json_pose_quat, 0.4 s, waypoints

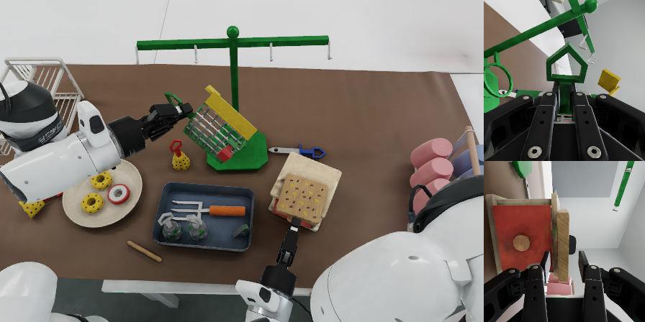R 259 -118 120, 95 -32 2, -2 0 100, 40. L 438 138 323, 64 -75 -16, -19 -36 91, 13. Camera -14 -2 856, 52 2 -85, 3 -100 0
{"right": {"position": [0.259, -0.118, 0.120], "rotation": [0.579, 0.570, 0.408, 0.417], "gripper": 0.040}, "left": {"position": [0.438, 0.138, 0.323], "rotation": [0.552, 0.752, 0.121, 0.338], "gripper": 0.013}}

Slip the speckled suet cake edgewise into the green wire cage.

{"right": {"position": [0.289, -0.128, 0.118], "rotation": [0.575, 0.575, 0.411, 0.413]}, "left": {"rotation": [0.552, 0.753, 0.122, 0.337], "gripper": 0.000}}
